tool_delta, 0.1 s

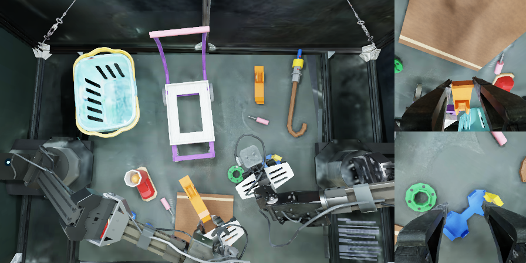R 175 763 6, 4 90 44, 87 -25 42, 43. L 20 757 -154, -17 94 29, -86 0 -50, 25. Camera 866, -1 99 15, 100 1 0

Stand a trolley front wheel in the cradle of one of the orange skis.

R504492496506493521499 L500500500500500500475
